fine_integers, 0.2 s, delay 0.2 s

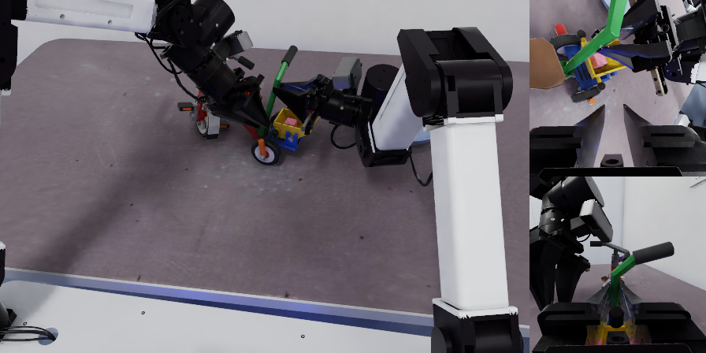R 446 -27 135, 20 97 11, 98 -21 1, 10. L 371 -4 112, 8 -63 -77, -50 -70 52, 24. Camera -250 -122 550, 74 13 -66, 17 -99 -1
44583,-2675,13475,-12648,-10344,-14238,1042,37119,-365,11240,24036,-6077,3317,2417

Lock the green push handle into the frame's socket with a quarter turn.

44716,-2626,12957,-12692,-10274,-14283,0,37114,-372,11238,24030,-6076,3334,2394
